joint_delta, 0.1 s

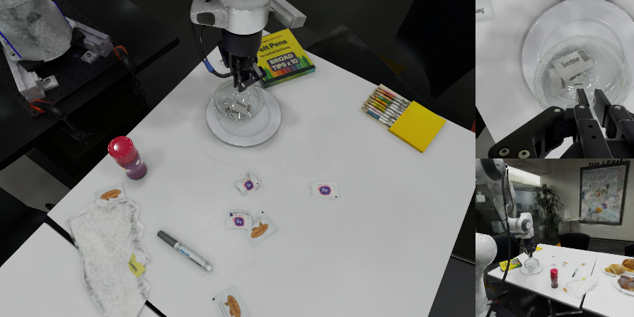R joints 33 20 -10 -128 4 147 120, 501 210 121, 0 -2 -100, 98 -19 0, 15. Camera 801 -134 653, -30 34 -89, 74 67 1

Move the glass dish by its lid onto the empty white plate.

R495506505514519502496485
